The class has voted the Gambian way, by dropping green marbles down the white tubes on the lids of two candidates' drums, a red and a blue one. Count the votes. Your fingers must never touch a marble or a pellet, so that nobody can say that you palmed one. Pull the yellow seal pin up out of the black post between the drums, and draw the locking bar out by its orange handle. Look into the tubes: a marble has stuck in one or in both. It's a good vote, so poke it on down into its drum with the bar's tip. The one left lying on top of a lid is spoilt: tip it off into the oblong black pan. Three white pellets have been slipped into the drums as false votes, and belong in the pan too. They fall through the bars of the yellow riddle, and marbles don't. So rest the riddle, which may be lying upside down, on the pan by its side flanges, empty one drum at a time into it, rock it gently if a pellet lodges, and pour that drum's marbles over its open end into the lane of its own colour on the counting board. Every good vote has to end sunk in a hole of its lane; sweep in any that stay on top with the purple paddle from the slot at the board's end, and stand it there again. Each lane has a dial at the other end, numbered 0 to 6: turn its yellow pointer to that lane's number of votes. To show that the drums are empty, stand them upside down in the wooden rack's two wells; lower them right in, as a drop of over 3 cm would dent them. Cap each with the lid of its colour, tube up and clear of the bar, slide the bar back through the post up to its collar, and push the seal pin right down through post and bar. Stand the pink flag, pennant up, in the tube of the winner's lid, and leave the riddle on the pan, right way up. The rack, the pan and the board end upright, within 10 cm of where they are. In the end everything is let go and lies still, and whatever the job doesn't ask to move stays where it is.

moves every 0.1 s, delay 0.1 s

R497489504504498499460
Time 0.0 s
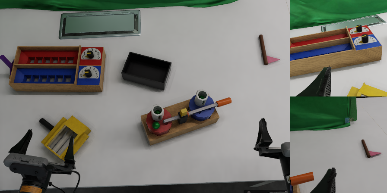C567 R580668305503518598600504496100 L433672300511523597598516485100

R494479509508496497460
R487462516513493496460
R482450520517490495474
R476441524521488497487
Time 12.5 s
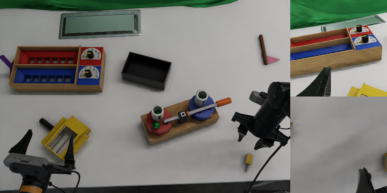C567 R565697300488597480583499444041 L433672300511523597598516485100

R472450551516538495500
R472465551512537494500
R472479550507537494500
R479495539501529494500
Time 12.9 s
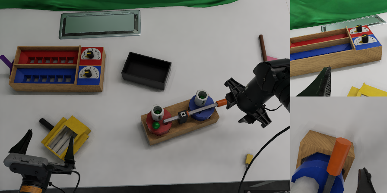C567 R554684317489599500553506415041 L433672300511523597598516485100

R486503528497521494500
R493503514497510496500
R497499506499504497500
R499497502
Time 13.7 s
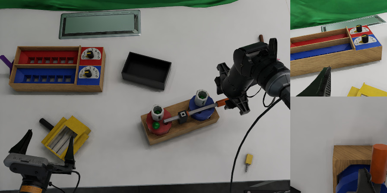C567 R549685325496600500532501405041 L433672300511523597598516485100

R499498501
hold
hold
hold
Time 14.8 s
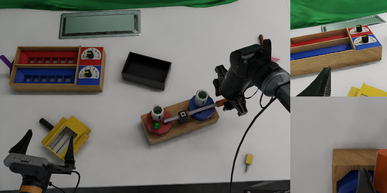C567 R549689325497600498532499405041 L433672300511523597598516485100

R500505499
R500504499
R500504499
R500503499
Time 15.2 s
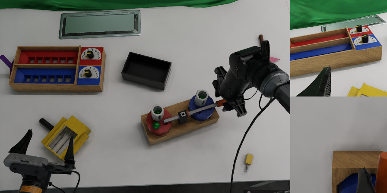C567 R549691325497600499532500405041 L433672300511523597598516485100

hold
hold
hold
hold
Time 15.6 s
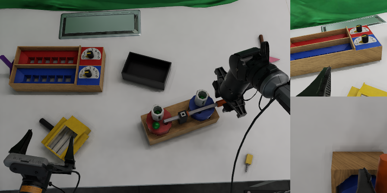C567 R549691325497600499532500405041 L433672300511523597598516485100

R499500500500500500466
R499499500500500500466
R499499500500500500480
R499500500500500500491
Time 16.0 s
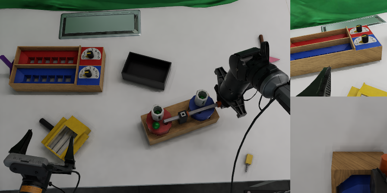C567 R549691325497600499532500405017 L433672300511523597598516485100

R499500500500500500491
R500499500500500500491
R500497500500500498490
R500495501501500496490
R500495502502500497490
R500496501
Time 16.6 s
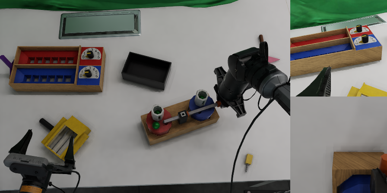C567 R549691325498600500532500405016 L433672300511523597598516485100

R500497500
R500497500
R500497500
R500497500
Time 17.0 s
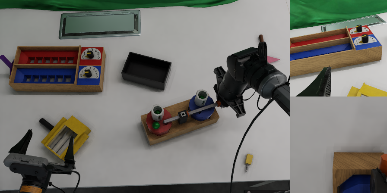C567 R549691325499600500532500405017 L433672300511523597598516485100

R500498500
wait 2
R507498501500501500490
R514499501500502500490
R521499501500503500490
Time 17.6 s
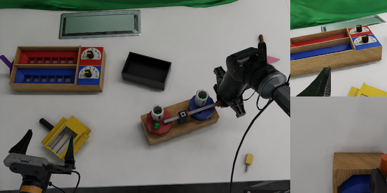C567 R550690326500600501532501405017 L433672300511523597598516485100

R526499502500503500490
R528500503
R528500504
R529500505
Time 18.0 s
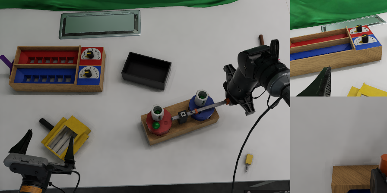C567 R557690327500600501529501404017 L433672300511523597598516485100

R529500505
R528501505
R527501505
R527495501
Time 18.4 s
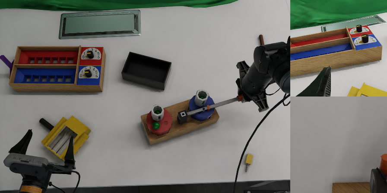C567 R566690329500600501528501404017 L433672300511523597598516485100

R526489497501498500490
R510484495508490500490
R494482496514481500490
R480483497520473500490
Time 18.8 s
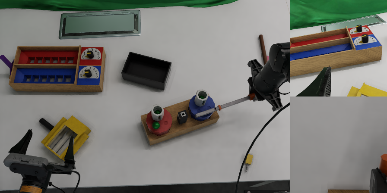C567 R572686328500600504534504406017 L433672300511523597598516485100

R471483500524468500490
R465480502526467500490
R462477503527467500490
R459474503527468500490
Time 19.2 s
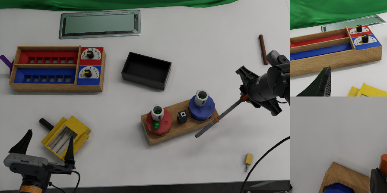C567 R562680327494596528564525427017 L433672300511523597598516485100

R457472503528468500490
R454469501528468500490
R452467500528468500490
R449464497528468501490
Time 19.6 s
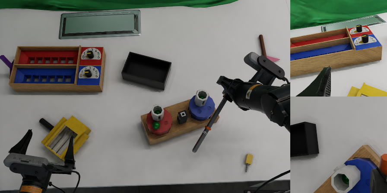C567 R548671326478584549584542465017 L433672300511523597598516485100

R447463494529468501490
R446460490530469502490
R446458488530470503490
R447455487532471503490
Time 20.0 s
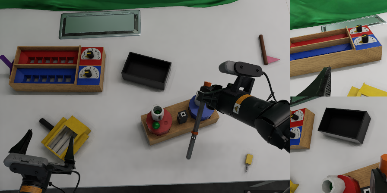C567 R529660322455567560587548512017 L433672300511523597598516485100

R448454486533472503490
R452451487535474503490
R455449488537477503490
R463446495540482504490
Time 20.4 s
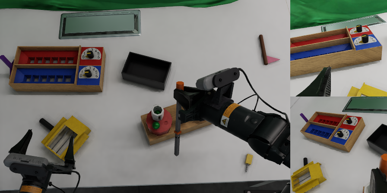C567 R512646317433544560574540553017 L433672300511523597598516485100

R469443500543486504490
R478452508542492503490
R486462513540498502490
R494486512527501502490
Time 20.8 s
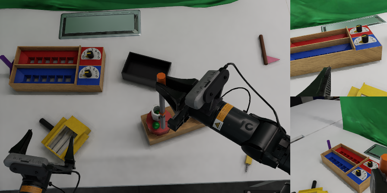C567 R502630316421514560562513577017 L433672300511523597598516485100

R499507509516502501490
R500511505507501501490
R500506504504501501490
R501500503503501501490
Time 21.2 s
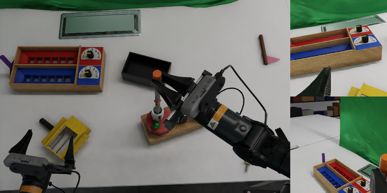C567 R500630318421503562562502579017 L433672300511523597598516485100

R501498503503501501490
R501499504
R501499504
R501500503
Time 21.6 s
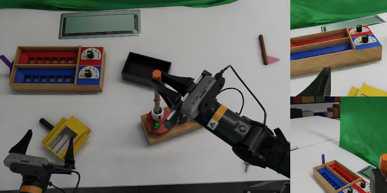C567 R500630318421501562562501579017 L433672300511523597598516485100

R501500502
R501500502
hold
hold
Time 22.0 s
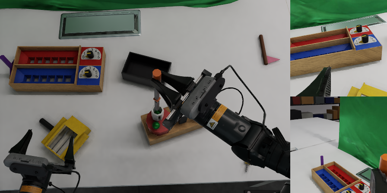C567 R500630318422500562562500578017 L433672300511523597598516485100

hold
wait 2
R501506500
R501511500
R501516500
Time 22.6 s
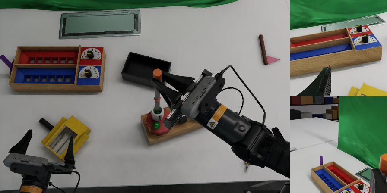C567 R501631318422500562562500578017 L433672300511523597598516485100

R500518500
R500518500
R500518500
R499517500
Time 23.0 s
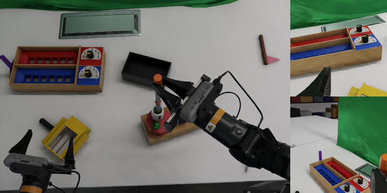C567 R501637319422501562562499578017 L433672300511523597598516485100

R499516499
R499515499
R500512499
R499509499
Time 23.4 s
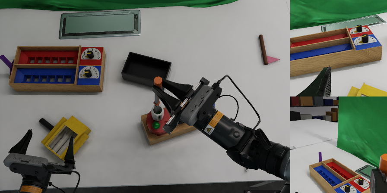C567 R501639319422498562562500578017 L433672300511523597598516485100

R499508499
R500508499
R500508499
R500508499
R499507499
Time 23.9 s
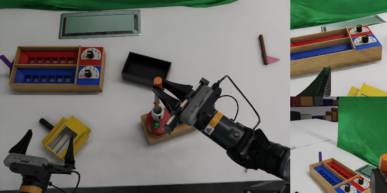C567 R501640319422498562562500578017 L433672300511523597598516485100

R499505500
hold
R500495499
R500494499
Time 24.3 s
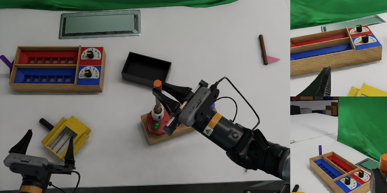C567 R501643319422502562562500578017 L433672300511523597598516485100

R500494500
R500495500
R500495500
R500495500
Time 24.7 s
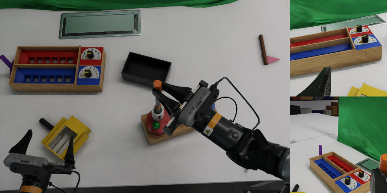C567 R501643319422502562562500578017 L433672300511523597598516485100

R500495500
R500496500
R500496500
R500496500
R500496500
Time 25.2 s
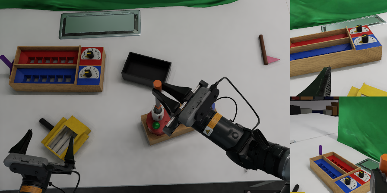C567 R501643319422502562562500578017 L433672300511523597598516485100

R500497500
hold
hold
hold
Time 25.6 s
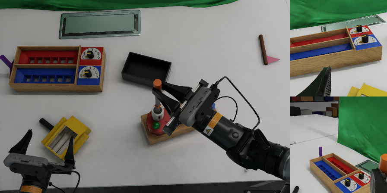C567 R501642319422501562562500578017 L433672300511523597598516485100

R500491500 L506496501496503498460
R500481500 L511493502492505497460
R501466500 L506486509485500494472
R501457500 L498483515479494492491
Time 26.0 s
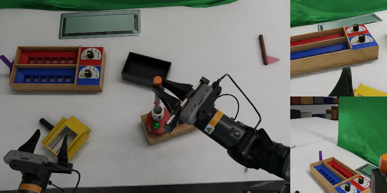C567 R501637319422499562562500578017 L435670300513528595597514482062

R520462506498506498490 L515484514478502493500
R539471512498512498490 L535488509480512494500
R559487519498518498490 L551493504481519496500
R570498523497522498490 L555495501482520497500
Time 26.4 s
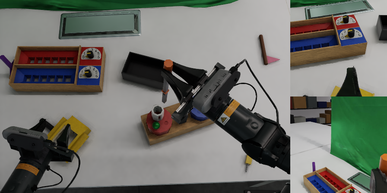C567 R509622321427498568568500573017 L441664305521547586597503474056

R567510522497521498490 L559494506479515500500
R559523519497518497490 L563493512476510504500
R536532512497511497490 L568498514476506507500
R518534505497505498490 L570505513478504510500
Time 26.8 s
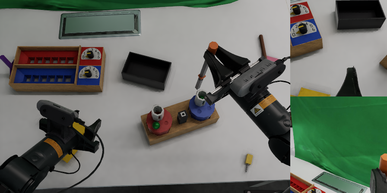C567 R530622329445498583583501555017 L462662308536565566590493457056

R506524502 L571513506482502511500
R503514501 L570518501485501512500
R501509501 L561524498490499512500
R501509501 L553527498493499511500
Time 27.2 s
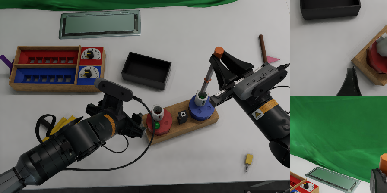C567 R533627329447499585585501553017 L486666312530582549589494455056

R501509501 L536527502496498507500
R501509501 L523524505498499505500
R500507501 L511514504
R500505501 L507505502
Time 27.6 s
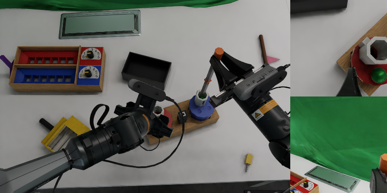C567 R533629329447499585585501553017 L498675313522587544590499456056

R500504501 L505500501
R500503501 L504499500
R500502501 L503500500
hold
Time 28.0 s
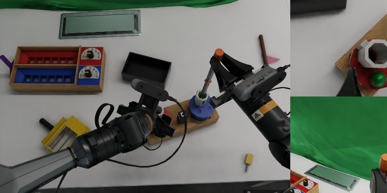C567 R533629329447500585585501553017 L499676313522587545590500456056

hold
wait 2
R499504501 L502505503
R499509501 L503510507
R499513501 L504515509
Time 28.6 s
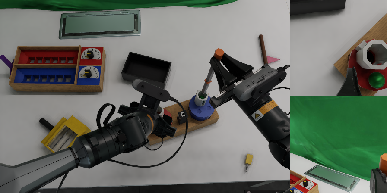C567 R533630329447499585585501553017 L500676313522587545590500456056

R499515501 L503517510500500499500
R500515500 L501517511
R500515500 L500518510
R500515500 L498513506
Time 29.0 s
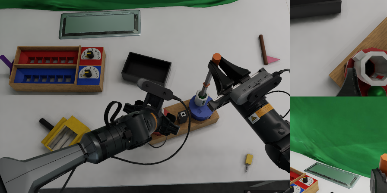C567 R533635329447499585585501553017 L502681316524586545589498455056

R500516500 L496508503
R500515500 L495505502
R500515500 L494504502
R500514501 L494504502
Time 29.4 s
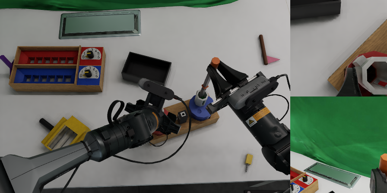C567 R533638329447497584584500553017 L503682317525586545589498454056

R500513501497500498490 L495503501
R500510501497500498490 L497502500
R500509500497500499490
R500509500497500498490
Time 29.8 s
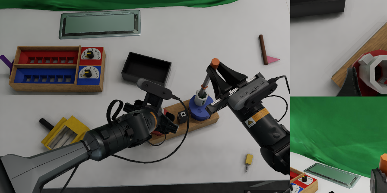C567 R533639329447496585585500553017 L502683317523586545589499455056

R500509500497500498490
R500509500497500498490
R500509500497500498490
R500508500497500499490
R500506500
hold
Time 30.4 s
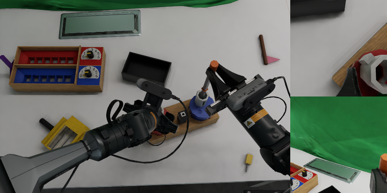C567 R533643329447501585585500553017 L501684317523586545590499455056

R499492500
R500490500503500501490
R500491500503500501490
R500491500503500502490
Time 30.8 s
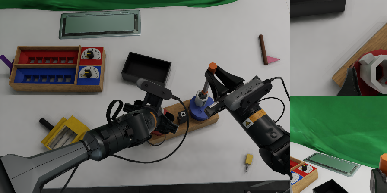C567 R533645329447503585585500553017 L501684317523586545589499455056

R500491500
R500492500
R500494500
R500495500
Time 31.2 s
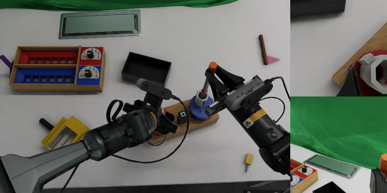C567 R533643329447502585585500553017 L501684317523586545589499455056

R500497500
R500498500
hold
hold
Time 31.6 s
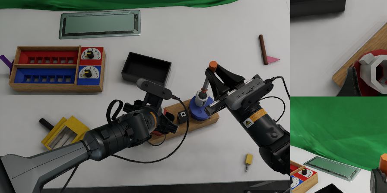C567 R533643330447501585585500553017 L501684317523586545589499455056

hold
R500490500 L500500500500500500463
R500479500 L500500500500500500463
R500463500 L500500500500500500478
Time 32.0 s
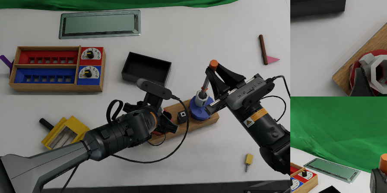C567 R533640330447499585585500553017 L501684317523586545590499455036

R499454499497500499490 L500500500500500500488
R500467496487500501490 L500500500500500500488
R500484492477500503490 L501500500500500500488
R512519499467506504490 L500493500
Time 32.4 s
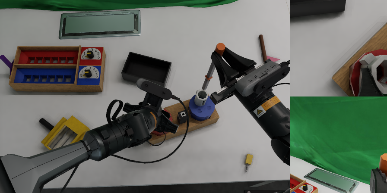C567 R533624329447501585585503553017 L501684317523586545590499455032

R523544508461512503490 L500485500
R535565514459518501490 L499475504
R541574517459522499490 L498467508499499500490
R542581516459522497490 L492469527498501502490
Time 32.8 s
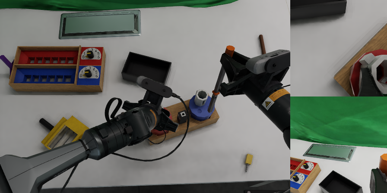C567 R541634331458532585590524535017 L501680318523587544589500455032

R542584512459522497490 L485475544497502504490
R540583506459521497490 L485485557496507505490
R537583500459521498490 L489494562494511505490
R533580495459521499490 L502500562494518503490
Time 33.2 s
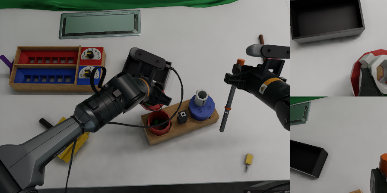C567 R555660337481569570596527500017 L496672334521588542588501452032

R530578492458520500490 L514503561495524501490
R527574490458520500490 L528506556499530498490
R524571489458520500490 L536507552501534495490
R519567490462519500490 L536514541504532494490
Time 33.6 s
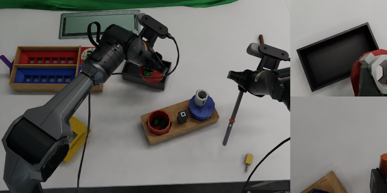C567 R565684337496593537593517468017 L500674356530590532573500431032

R516564491466517500490 L533520532505528494490
R510556491477512500490 L522524517503518495490
R506548490485507500490 L513523508502510497490
R502535491491504500490 L507512503501504497490
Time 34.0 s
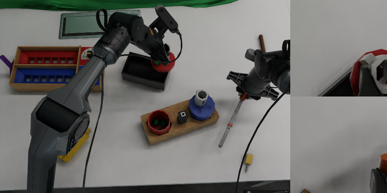C567 R570703337501600508587503450017 L508682366542588524550500414032

R501528491494502500490 L505503502
R500520489495502500490 L504499501
R500514488495501500490 L504498501
R500510487494501500490 L503498500
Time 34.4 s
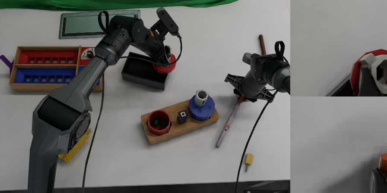C567 R570709338501600507586503449017 L509685366543587524549500413032

R500509487494501500490 L503498500
R500510487494501500490 L502499500
R500510487494501500490 L502499500
R500508488495501500490
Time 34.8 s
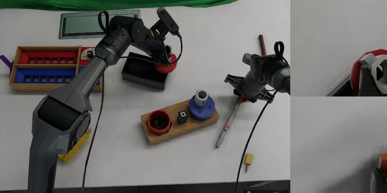C567 R570709337501600506586502449017 L510684366544586524549499413032

R500504491496501500490
R500502495
R500501497
R500501498
